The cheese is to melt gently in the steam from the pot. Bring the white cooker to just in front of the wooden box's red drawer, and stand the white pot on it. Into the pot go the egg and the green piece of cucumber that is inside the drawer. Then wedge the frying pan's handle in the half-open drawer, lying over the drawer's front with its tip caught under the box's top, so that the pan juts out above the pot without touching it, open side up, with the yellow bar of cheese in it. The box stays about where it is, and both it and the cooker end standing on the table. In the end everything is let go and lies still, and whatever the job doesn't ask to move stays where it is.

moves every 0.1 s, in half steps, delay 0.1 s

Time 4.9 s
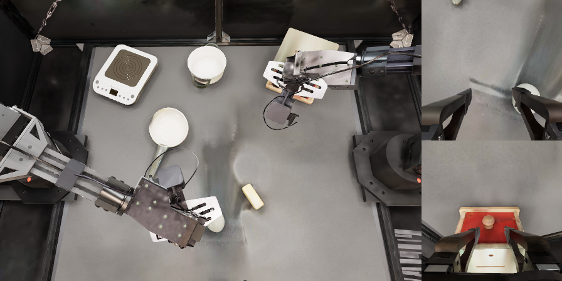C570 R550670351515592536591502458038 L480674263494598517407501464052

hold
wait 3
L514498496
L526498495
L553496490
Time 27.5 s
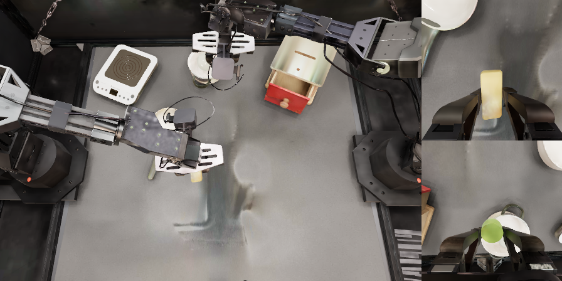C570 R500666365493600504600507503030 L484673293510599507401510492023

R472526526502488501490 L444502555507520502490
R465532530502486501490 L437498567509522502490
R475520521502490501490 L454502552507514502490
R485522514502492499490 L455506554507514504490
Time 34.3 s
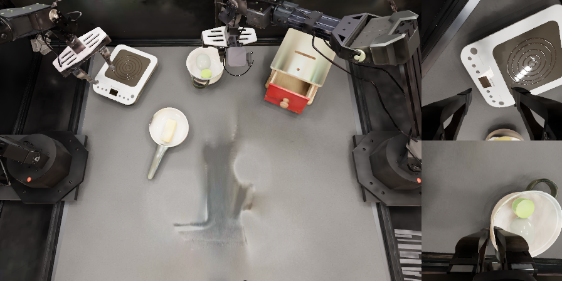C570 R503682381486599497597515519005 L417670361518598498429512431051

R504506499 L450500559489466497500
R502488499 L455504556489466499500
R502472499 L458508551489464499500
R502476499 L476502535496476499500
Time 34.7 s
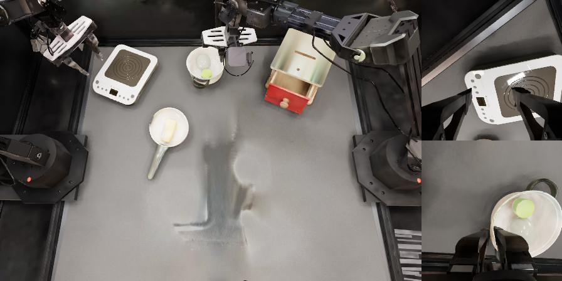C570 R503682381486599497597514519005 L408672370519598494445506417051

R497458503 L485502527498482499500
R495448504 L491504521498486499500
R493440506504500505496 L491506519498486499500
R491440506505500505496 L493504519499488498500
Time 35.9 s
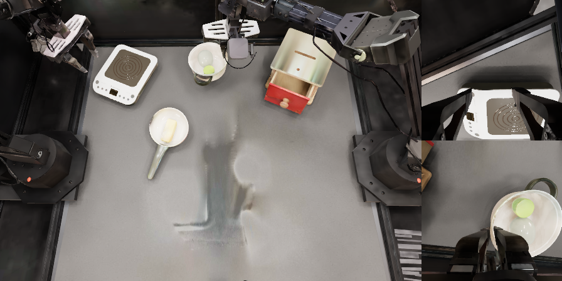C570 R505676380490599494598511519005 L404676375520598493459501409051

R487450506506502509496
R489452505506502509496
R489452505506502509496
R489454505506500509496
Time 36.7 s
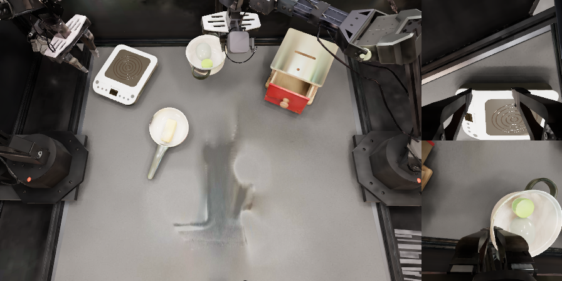C570 R504669381487599496597514519005 L404677376520598493460502409051

R497496497
hold
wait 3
L500512500
L498524501
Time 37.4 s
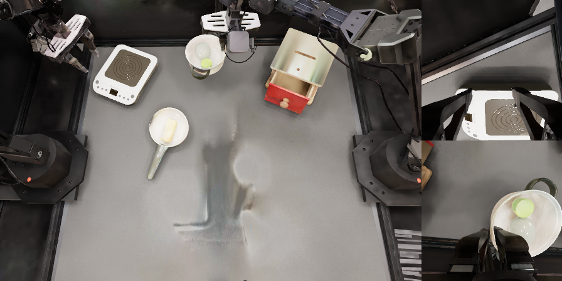C570 R504669381486599496597514519005 L404677376520598493460502408051

L499540498
L497552497
L499548496
L499538496
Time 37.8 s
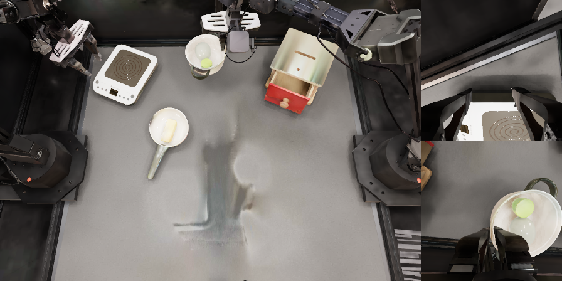C570 R504669381486599496597514519005 L404684376520598494461502408051

L510520491
L521506486
R503500489502508499496 L540500471499488498500
R508500475500518500496 L555498460499474498500
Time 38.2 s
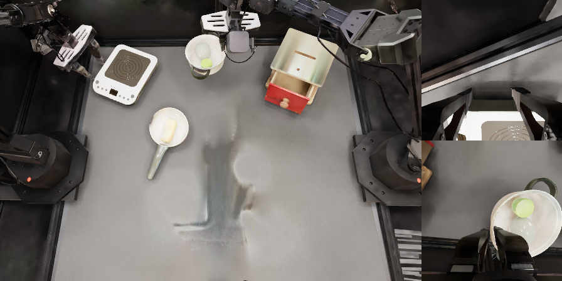C570 R504669381486599497597514518005 L405687376521598494463502407051

R515504450499522498496 L567498457502468499500
R519510433499522496496 L574498459502468499500
R522512421499520496496 L575498465499472498500
R527512418499520496496 L573498472499476498500
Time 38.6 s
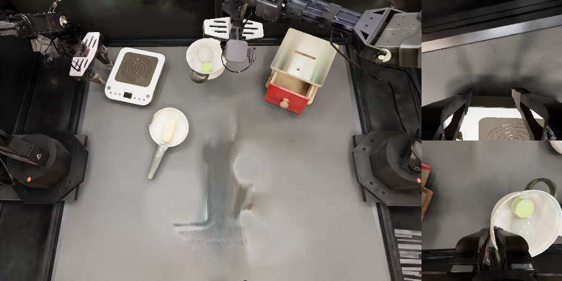C570 R505667373486599499599514504005 L416687370522598498485502401051

R523514440499514496496 L552500478500486500500
R525514441499512498496 L553498488502490499500
R530516436497516497496 L557498495500490500500
R525516441499514496496 L551498498500494500500
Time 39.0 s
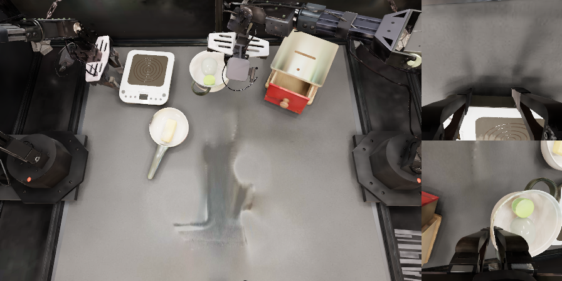C570 R509667361485599501599515494005 L425687367522598500498501400051

R528516434499514496496 L556498508
R537518432499516496496 L561496517
R532518444499512496496 L556494516
R536518442499514496496 L557494518502508499500
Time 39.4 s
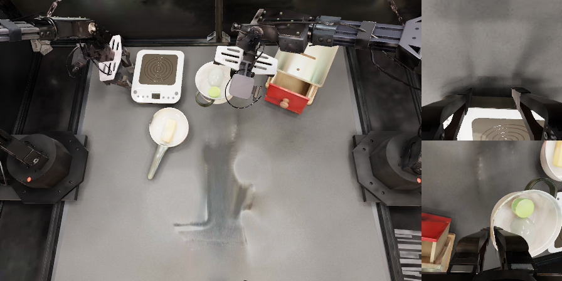C570 R513666350485599502597515484005 L434687368522598501501500400051

R545520438499516496496 L560494523502512499500
R542520447497514497496 L553496519502514499500
R543520445499512496496 L557494518502518499500
R553522442498516494496 L562492521502522499500
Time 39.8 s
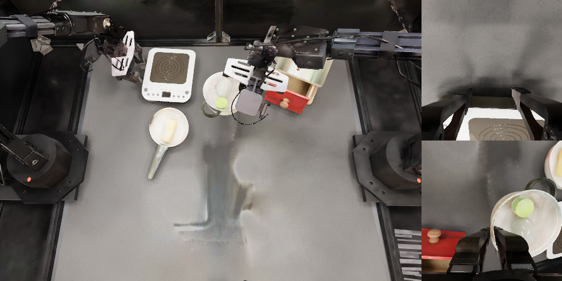C570 R518666340485599504595516474005 L442688372522598500496500400051

R544522449498514494496 L554494514502522499500
R550524449498514494496 L558492513501524498500
R559524449498516494496 L564492516501528498500
R550524455498512494496 L558490513503524497500
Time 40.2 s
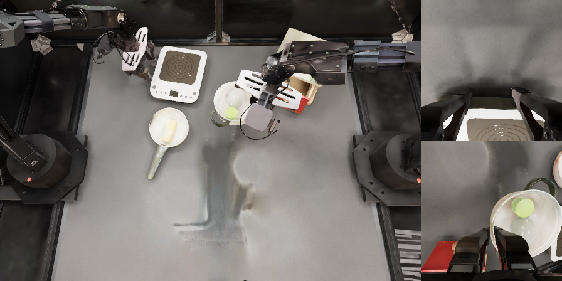C570 R525666331485599505592516464005 L450688375521598497485500401051

R554524456498512494496 L561492510502528499500
R566526455498516494496 L567490511502532499500
R558524461498514494496 L558490507502530499500
R558526463498514494496 L565490501503534497500
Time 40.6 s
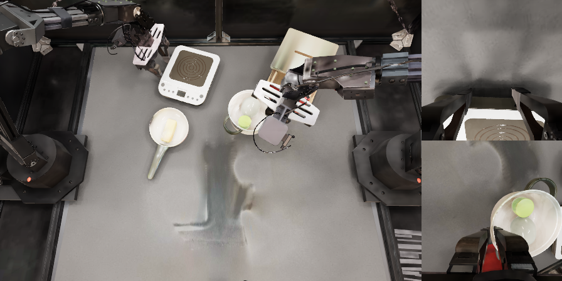C570 R534665323484599506588517456005 L459688378521598494470500405051

R561526465498516492496 L566490499503536497500
R552526471498514492496 L559488496501530498500
R546524477500512492496 L558486491501528498500
R543528484500512492496 L551486490502526499500
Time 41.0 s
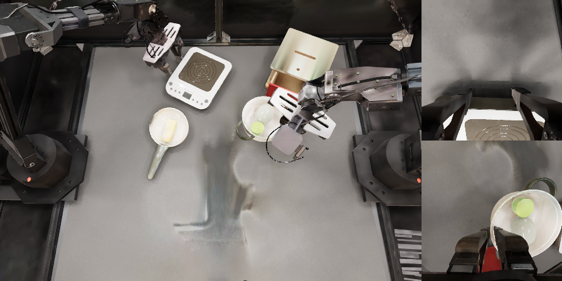C570 R542665317484598507583517447005 L467688378520598490454500411051

R539526485500510492496 L549484489503524497500
R532526487500508492496 L544486488503522497500
R526526491499506490496 L535488491503516497500
R523526494499506490496 L531486492503514497500
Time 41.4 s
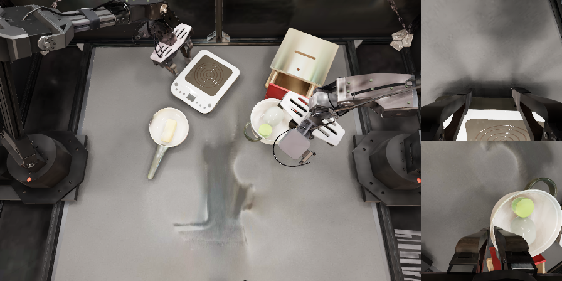C570 R546665315484598508579518442005 L473688377518598488445500417051

R524526496499508490496 L528486490503514497500
R524526496500508492496 L530486490503516497500
R523526494500508492496 L532486489503516497500
R523526494500508492496 L532484487501516498500
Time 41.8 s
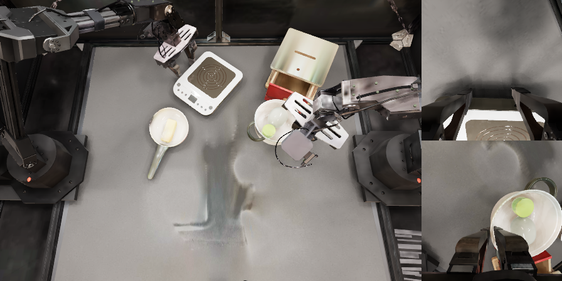C570 R548665314484598509576518438005 L475688376518598487440500420051

R520526497499504490496 L526484491503512497500
R515526500499502490496 L521486492503508497500
R513526501499500490496 L515484494503506497500
R513526501499500490496 L515484494503506497500
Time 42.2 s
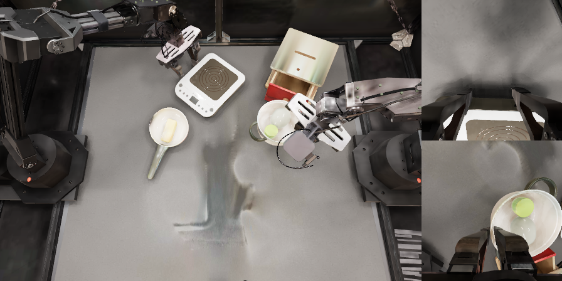C570 R549665313484598510575518436005 L477688375517598486438500422051

R511526501499500490496 L515484494503506497500
R513526501499500490496 L514486496
R511522501500500492496 L510486499
R507516502 L502490501
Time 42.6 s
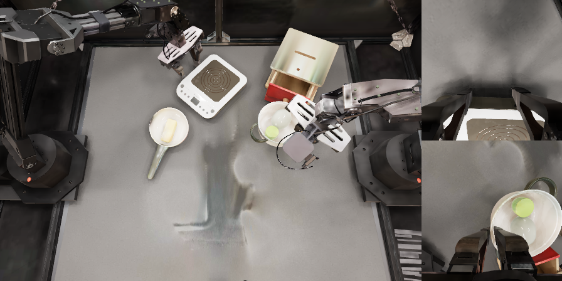C570 R550667313487599509575516436005 L479688374517598487436501423051

R503508503 L502490501
L501494502
hold
hold
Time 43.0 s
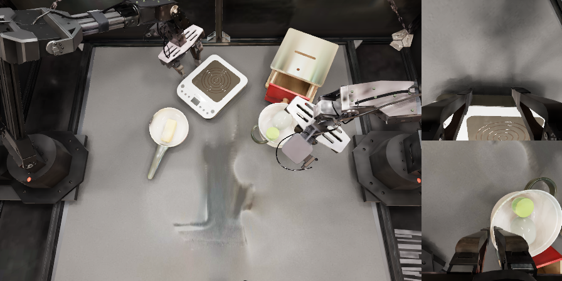C570 R551668313488599509575515436005 L479687374518598487436502424051

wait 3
L515500494498510501500
L534500487499522502500
L550504472499532502500
L560512455499534502500
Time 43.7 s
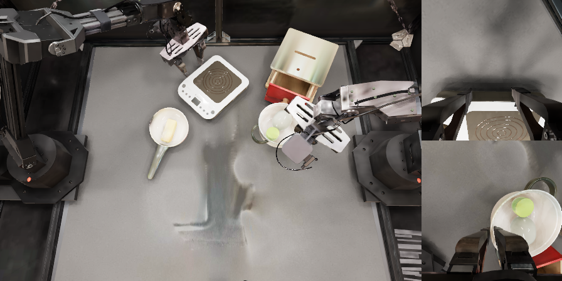C570 R551669313488599509575515436005 L482685374518597486430503429051

L558514441499528502500
L551514436499518502500
L541514431499504502500
L538512427499494502500
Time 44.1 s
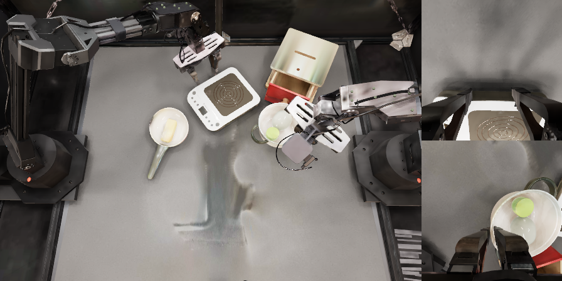C570 R551669313488599509575515436005 L492685365515598484420503440051

L533512423498486501500
L526510420496482501500
L525508418498476501500
L522508421499472502500
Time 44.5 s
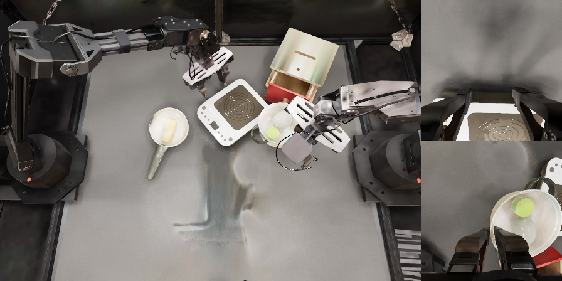C570 R551669313488599509575515436005 L498686353517597485426502432051

L526506420499470502500
L527508422499466502500
L532508427499468502500
L532508435499472502500
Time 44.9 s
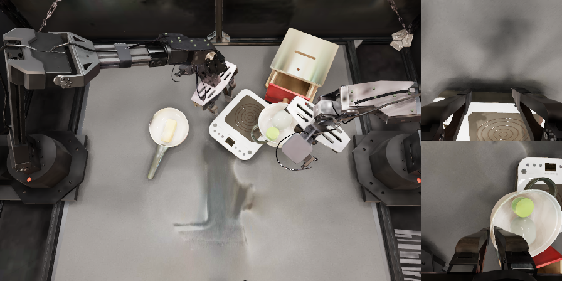C570 R551669313488599509575515436005 L504685340519597488442502419051

L523510454499482502500
L524510467499488502500
L526508474500490500500
L525512477498490501500
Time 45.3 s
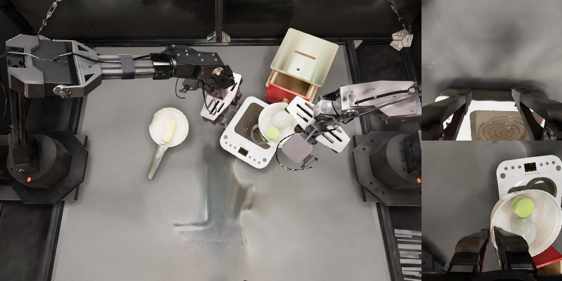C570 R551669313488599509575515436005 L508685333521597490452502412051

L522514475499492502500
L516514481499494502500
L514514484
L513516486499496504500
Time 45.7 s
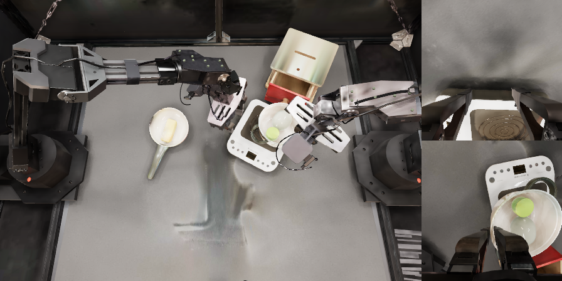C570 R551669313488599509575515436005 L512684330522597491456502410051

L513516486
L513516486
L513516486
L507514488
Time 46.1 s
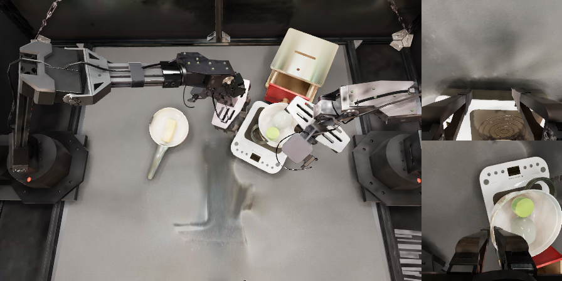C570 R551669313488599509575515436005 L515685328521597491457501410051

L502516491
L500514494
L500514494
L498514494
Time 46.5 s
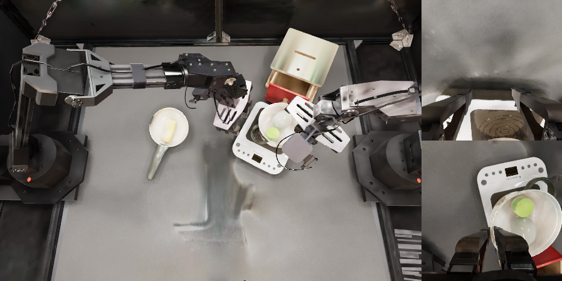C570 R551669313488599509575515436005 L515685328521597491457501410051

L498510494
L497508497
hold
hold
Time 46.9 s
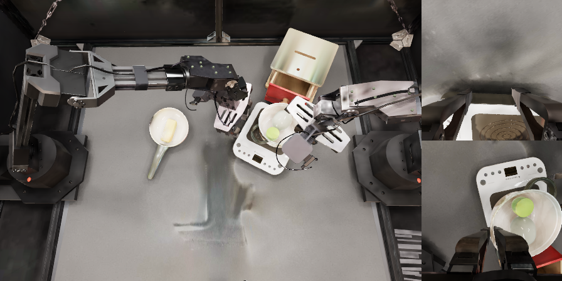C570 R551669313488599509575515436005 L515686327520598491457501410051

hold
L492486502
L487466506
L462454512502498501500
L441446520
L428448524503498503500
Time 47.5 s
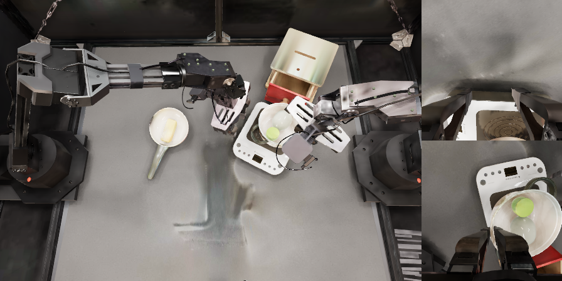C570 R551669313488599509575515436004 L512682326519598491457500410051

L417458531
L413464532504498505500
L411468530504500505500
L432480525
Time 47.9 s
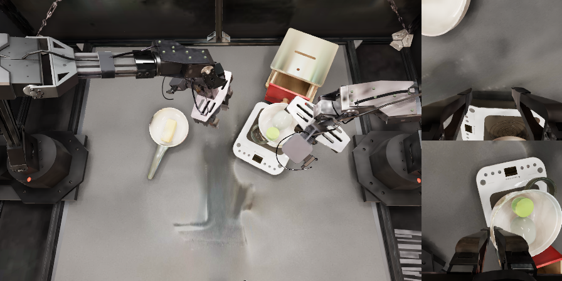C570 R551669313488599509575515436004 L500675330517598492457500410051

R496502501 L432482525503498503500
R493502504 L424484525504498505500
R491504506 L414480528504498505500
R491502506 L432486523
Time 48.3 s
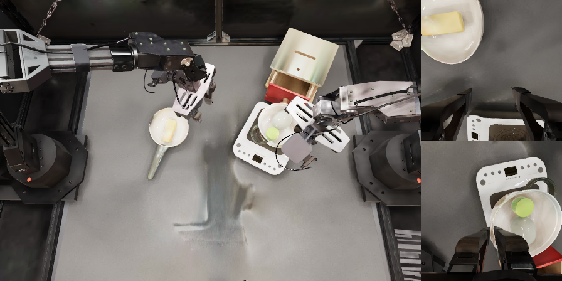C570 R551669313489599509575515436004 L489671332515599494457501410051

R489500505 L432486523501500504500
R489502507 L421486523502500506500
R486500508 L410484527504500507500
R485498506 L429490521502498506500
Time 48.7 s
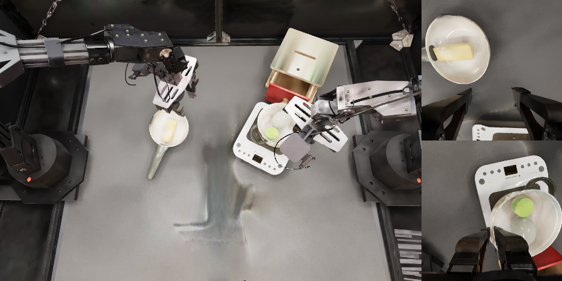C570 R550670314489599509575514436004 L477668335514599495457501410051

R485498506 L431492519502500506500
R487502506 L420492520502500508500
R485502506 L409488523502498508500
R487500506 L429494519502498506500
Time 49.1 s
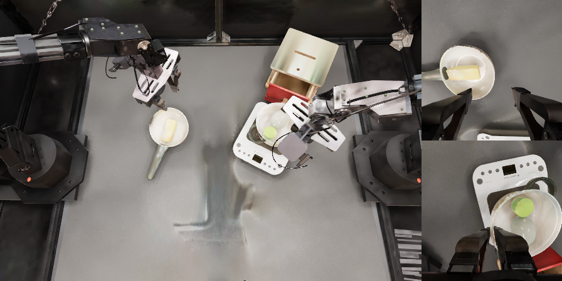C570 R549671315489599509575514436004 L466665338512599497457502410051

R487500506 L429494519502498506500
R487502506 L420494520500500508500
R487504506 L411490522500500508500
R487500506 L428496518500498508500
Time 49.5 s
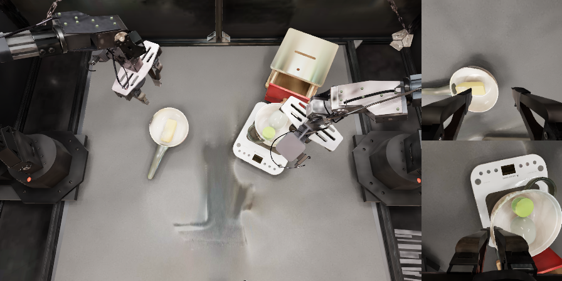C570 R549672315489599509575514436004 L455662341510599498457503410051

R491500505 L436498515500498508500
R491500505 L441500512500500508500
R492502502 L442500514500500506500
R492502502 L447504512500498506500
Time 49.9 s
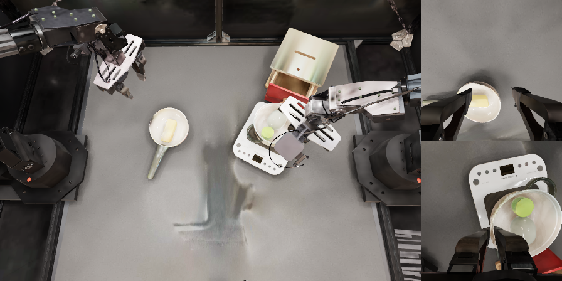C570 R548673316489599509575514436004 L446659344508600499457503410051

R494500502 L455506508500498506500
R496502501 L465506508500500506500
R496502501 L470508504500500506500
R496504501 L470510504498500509500
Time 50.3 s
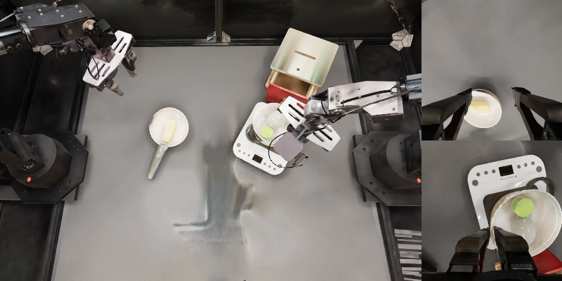C570 R548673316488599509575515436005 L440658345507600500457503410051

R498506501 L471508506498500509500
R499506502 L471508506498500509500
R501506502 L471506506500500506500
R501506502 L474510505500498506500
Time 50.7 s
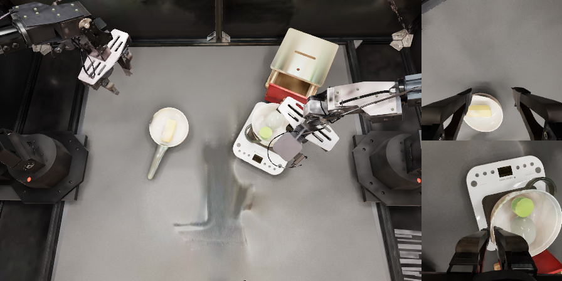C570 R547674316488599509575515436005 L438657345505600501457503410051

R502506501 L480510503
R502504501 L484512502
R504504501 L486512502
R504504501 L486514502
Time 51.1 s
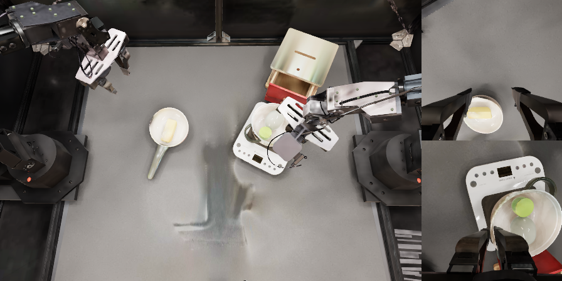C570 R547674316488599509575516436005 L437657346505600501457503410051

R504504501 L486514502
R502504501 L490512501
L496506501
L498504501
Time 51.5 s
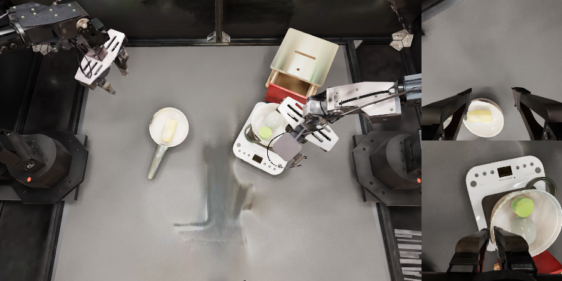C570 R547674316488599509575515436005 L435658346503600501458502409051

hold
hold
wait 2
R500502500500500500524
R501500502500500500524
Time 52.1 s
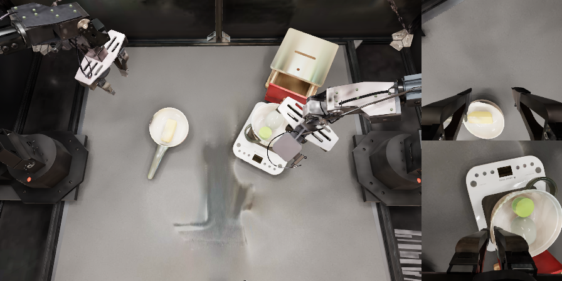C570 R547674316488599509575515436007 L435659346503600500458501409051

R500498500500500500518
R495496497
R496496499
R496496499
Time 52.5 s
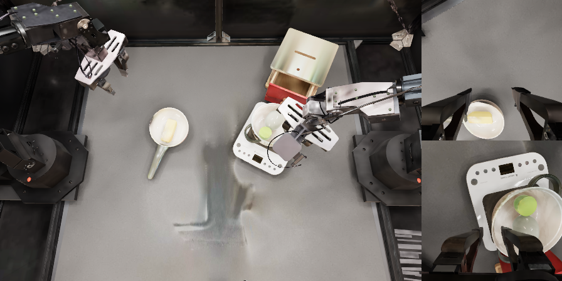C570 R548675316489599509575514436027 L435659346503600500458501409051

R496496499
R496476499
R496458499
R479428499
R462410498
R439426496
